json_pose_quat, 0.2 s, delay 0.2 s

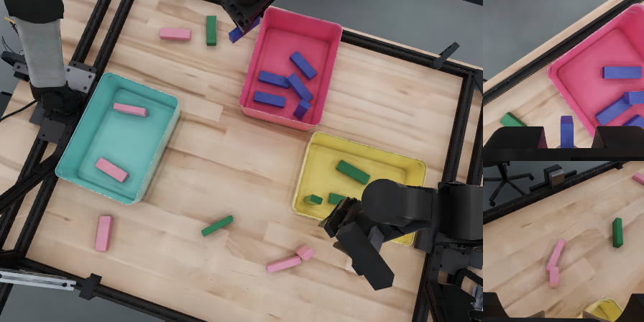R -99 -177 103, -54 46 -71, 58 81 9, 45. L 244 115 124, 26 -17 -95, -54 -84 0, 12. Camera -119 1 710, 16 5 -99, 31 -95 0
{"right": {"position": [-0.099, -0.177, 0.103], "rotation": [0.350, -0.267, -0.884, -0.155], "gripper": 0.045}, "left": {"position": [0.244, 0.115, 0.124], "rotation": [0.045, 0.948, -0.277, 0.151], "gripper": 0.012}}

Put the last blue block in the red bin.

{"right": {"position": [-0.136, -0.170, 0.068], "rotation": [0.407, -0.275, -0.862, -0.129]}, "left": {"position": [0.269, 0.048, 0.115], "rotation": [0.063, 0.919, -0.359, 0.149], "gripper": 0.000}}
